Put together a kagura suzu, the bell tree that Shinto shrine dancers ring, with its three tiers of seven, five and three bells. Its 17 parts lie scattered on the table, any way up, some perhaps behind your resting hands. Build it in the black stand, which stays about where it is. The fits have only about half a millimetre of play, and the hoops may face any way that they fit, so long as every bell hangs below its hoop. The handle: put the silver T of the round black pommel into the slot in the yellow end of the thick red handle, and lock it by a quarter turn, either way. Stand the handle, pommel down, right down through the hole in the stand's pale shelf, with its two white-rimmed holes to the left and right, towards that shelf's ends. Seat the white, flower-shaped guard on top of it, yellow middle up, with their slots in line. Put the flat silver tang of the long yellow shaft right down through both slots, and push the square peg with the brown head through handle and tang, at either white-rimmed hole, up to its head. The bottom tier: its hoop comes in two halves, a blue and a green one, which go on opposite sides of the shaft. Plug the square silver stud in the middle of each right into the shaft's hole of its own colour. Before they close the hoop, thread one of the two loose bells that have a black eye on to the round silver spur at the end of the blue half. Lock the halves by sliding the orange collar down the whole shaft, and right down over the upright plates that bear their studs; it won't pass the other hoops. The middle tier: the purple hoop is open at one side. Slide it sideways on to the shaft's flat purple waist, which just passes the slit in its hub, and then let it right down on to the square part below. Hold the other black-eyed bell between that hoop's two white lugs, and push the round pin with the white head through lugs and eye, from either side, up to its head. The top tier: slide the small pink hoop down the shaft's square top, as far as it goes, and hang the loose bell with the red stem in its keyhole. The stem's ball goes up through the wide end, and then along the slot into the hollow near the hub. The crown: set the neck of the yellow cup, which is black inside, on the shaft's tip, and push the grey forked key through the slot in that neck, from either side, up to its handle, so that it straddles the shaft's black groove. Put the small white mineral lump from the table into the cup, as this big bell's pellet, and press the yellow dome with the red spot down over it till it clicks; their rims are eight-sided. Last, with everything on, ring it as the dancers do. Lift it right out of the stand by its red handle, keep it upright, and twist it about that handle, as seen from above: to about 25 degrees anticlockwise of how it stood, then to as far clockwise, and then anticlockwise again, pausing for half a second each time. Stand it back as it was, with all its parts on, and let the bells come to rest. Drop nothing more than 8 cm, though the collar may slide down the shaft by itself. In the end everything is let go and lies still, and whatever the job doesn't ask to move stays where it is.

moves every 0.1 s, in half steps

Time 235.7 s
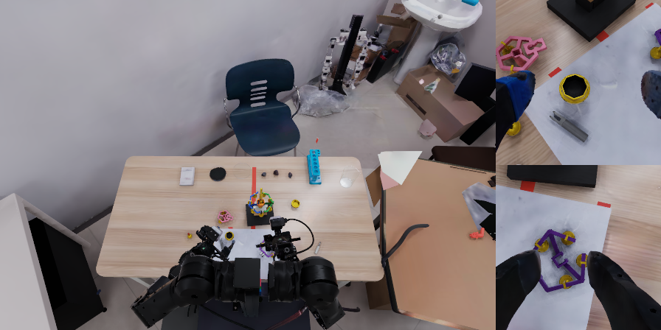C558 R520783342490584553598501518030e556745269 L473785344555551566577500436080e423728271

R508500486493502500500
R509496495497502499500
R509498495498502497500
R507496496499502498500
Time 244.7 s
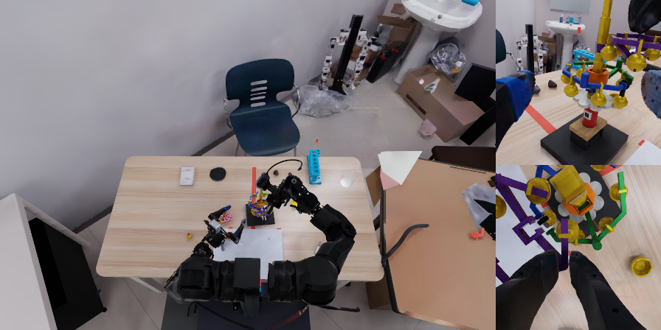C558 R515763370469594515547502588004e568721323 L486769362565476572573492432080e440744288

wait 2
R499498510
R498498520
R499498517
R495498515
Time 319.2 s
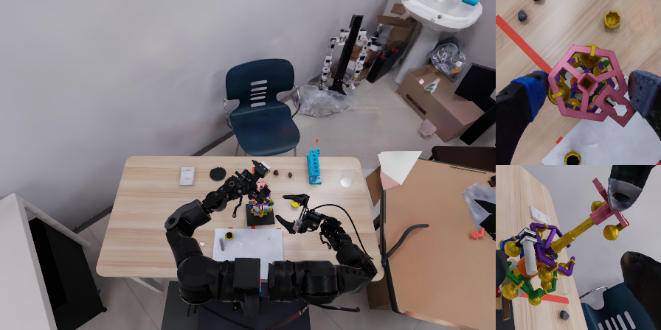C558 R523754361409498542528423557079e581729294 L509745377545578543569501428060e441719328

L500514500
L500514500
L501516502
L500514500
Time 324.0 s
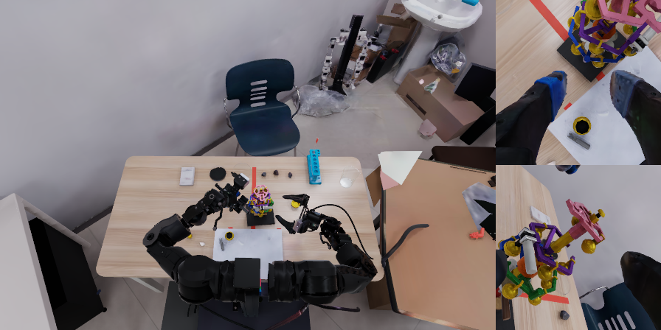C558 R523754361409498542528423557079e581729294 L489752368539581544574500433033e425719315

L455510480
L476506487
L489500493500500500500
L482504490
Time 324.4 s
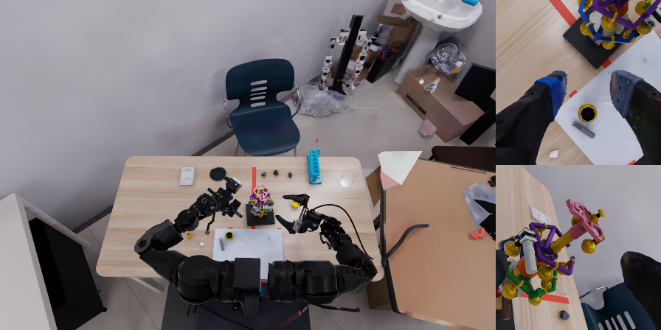C558 R523754361409498542528423557079e581729294 L483754366538581544575500434033e421718309

L475506489500498500500
L457514484498496501500
L444522477497496502500
L435526474497494502500e471478448
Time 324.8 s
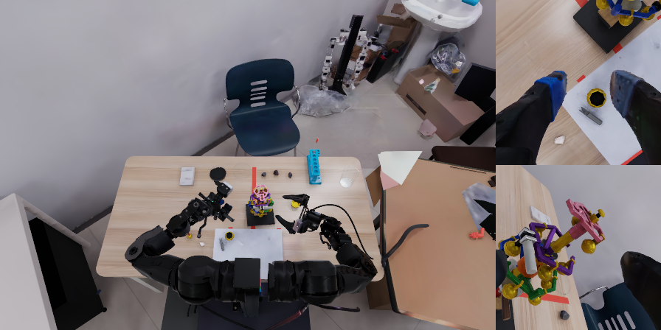C558 R523754361409498542528423557079e581729294 L473758362535582544578501437033e416714303

L459516482e483488464
L462518483498498501500
L452522482498496501500
L433534475496494505500
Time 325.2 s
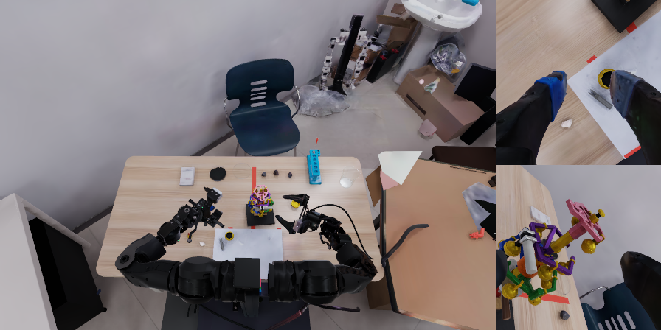C558 R523754361409498542528423557079e581729294 L464762358533583544579501439033e412710296

L457522484
L456528485497496502500
L449534481496494500500
L436542475495492503500
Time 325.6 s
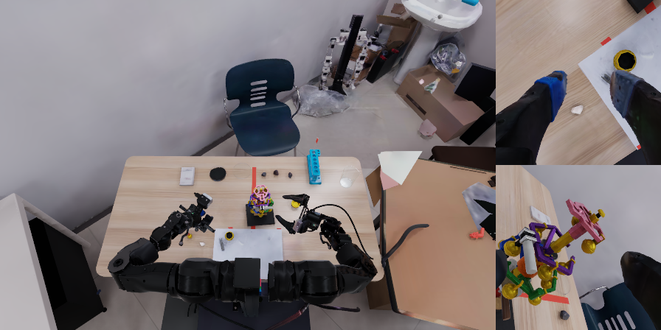C558 R523754361409498542528423557079e581729294 L455768355531584545581501442033e410705291

L456528482497494502500
L459528482
L456530485498498501500
L457530484496496505500
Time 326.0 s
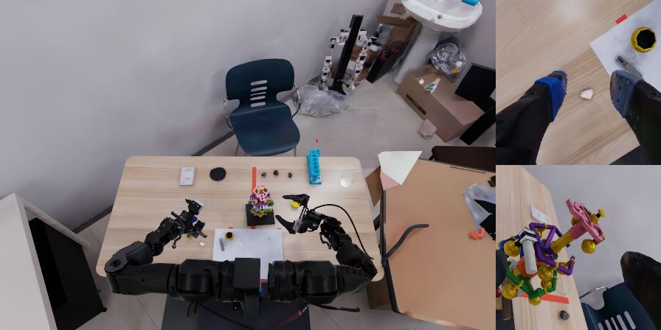C558 R523754361409498542528423557079e581729294 L447774352529585544583501444033e409701289

L474518492
L473520490498498501500
L460530484497496502500
L445540479497494502500
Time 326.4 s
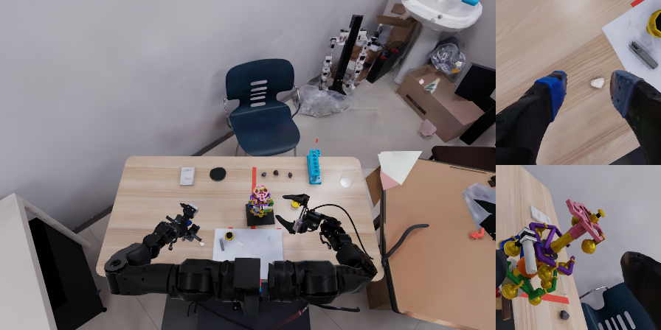C558 R523754361409498542528423557079e581729294 L441778350528585544584501446033e409701289

L443544478497494502500
L443544478495494503500
L467528487
L476524491498498501500
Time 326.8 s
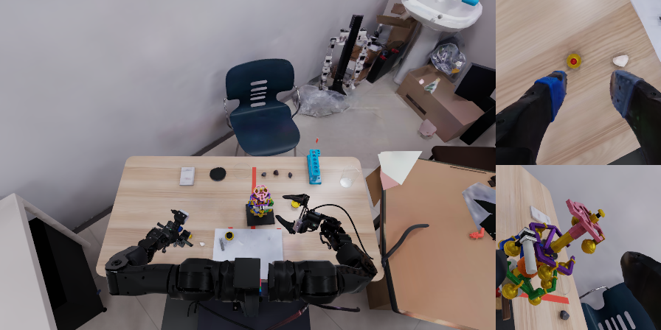C558 R523754361409498542528423557079e581729294 L431785347524587543586502448033e409701288

L478524495500498500500
L473526493
L484516496
L493508500
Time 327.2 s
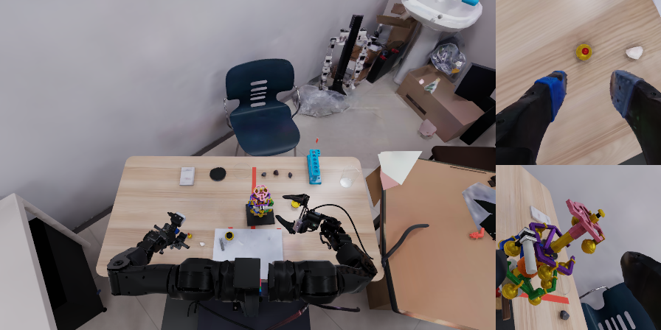C558 R523754361409498542528423557079e581729294 L427789346523587543586502449033e410703289

L500506500
L504512502
L504516502
L503516505
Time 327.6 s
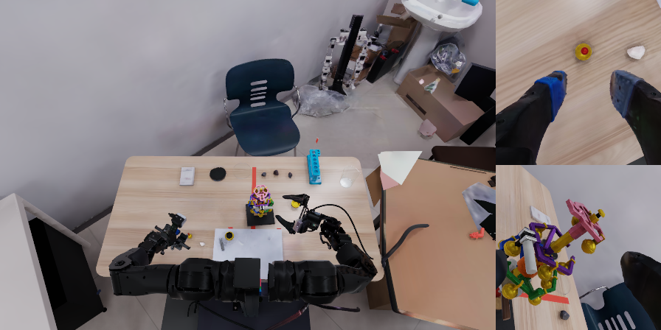C558 R523754361409498542528423557079e581729294 L428792346523587543586502449033e410706289

L501514506
L503514505
L503512505
L501506506
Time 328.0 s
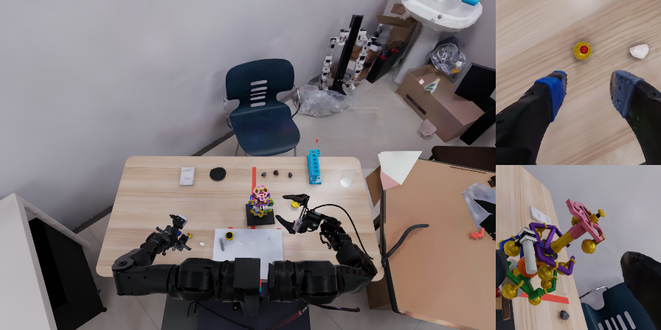C558 R523754361409498542528423557079e581729294 L428795345523588542586502449033e411708289

L500500507e503510493
L501496506
hold
hold
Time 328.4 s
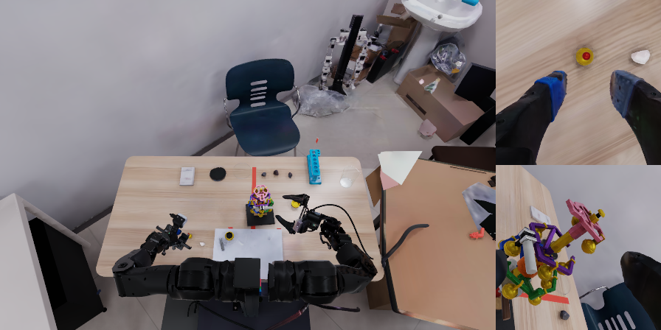C558 R523754361409498542528423557079e581729294 L428794347524587544586502449033e411709289

hold
hold
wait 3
L499500503
L500502504
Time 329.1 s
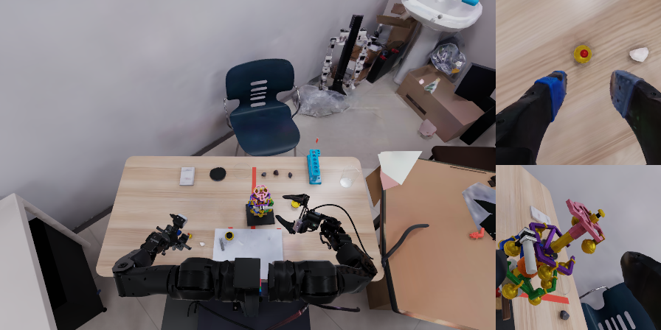C558 R523754361409498542528423557079e581729294 L428795346524587543586501449033e411710289

L499502503
L500504500
L500512504
L504520507500498500500
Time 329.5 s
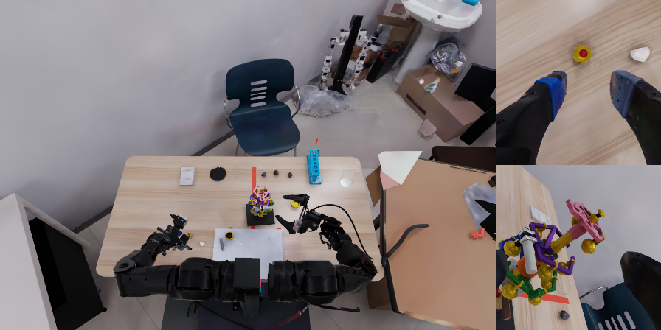C558 R523754361409498542528423557079e581729294 L429797346524587543586501449033e412711289

L506524510
L503524512
L503522512
L500514507
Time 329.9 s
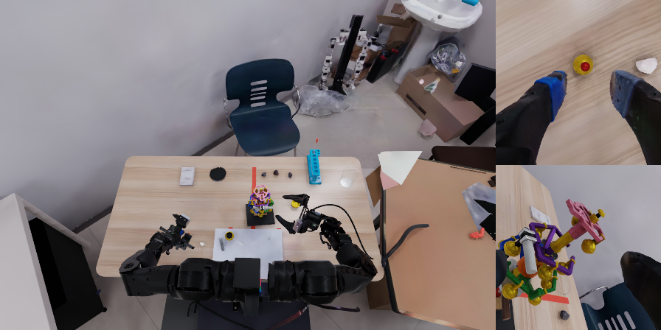C558 R523754361409498542528423557079e581729294 L430801349524587543587501450033e414716290

L501512506
L501512506
L504514507
L502514508
